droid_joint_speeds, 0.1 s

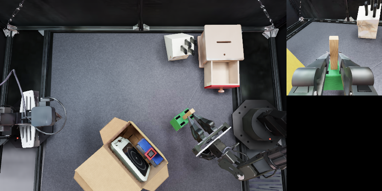R joints 42 -8 55 -77 81 -27, 21 -175 166, 74 59 -31, 54 -81 -25, 15. L joints 1 -48 41 2 71 -4, 17 267 228, 4 -45 -89, 99 10 -1, 0. Camera -3 -1 857, 14 0 -99, 0 -100 0

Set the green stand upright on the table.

[0.40, -0.13, 0.37, -0.21, 0.07, -0.18, 1.00, 0.00, 0.00, 0.00, 0.00, 0.00, 0.00, 1.00]
